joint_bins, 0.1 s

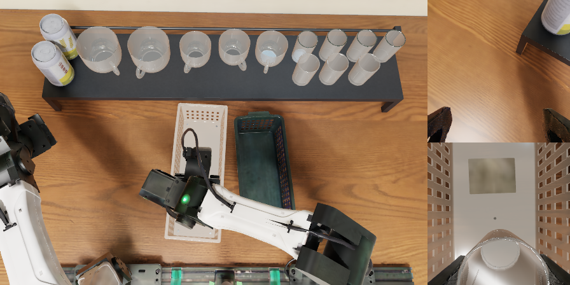R joints 67 109 76 -49 25 67, 220 66 80, 42 -5 -91, -5 -100 4, 53. L joints 30 70 61 -40 0 0, 290 427 220, 54 33 -77, 52 -85 0, 70. Camera 45 52 928, 31 -2 -95, 0 -100 3

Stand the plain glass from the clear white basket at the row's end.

128 126 143 109 128 129 109 128 128 128 128 128 128 198
